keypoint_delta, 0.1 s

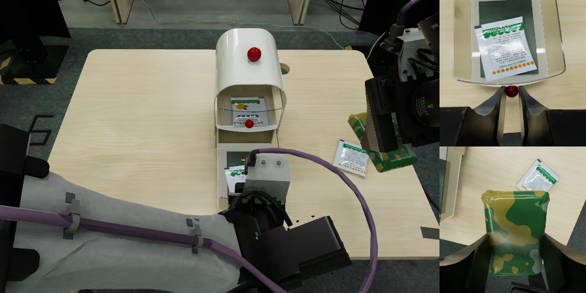R 262 382 299, -16 82 56, 96 0 27, 58. L 62 502 229, 5 51 86, 100 -1 -6, 16. Camera 567, 1 81 59, 100 -1 0

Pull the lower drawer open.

R500500500507500501494500498 L490497492488502499501501498
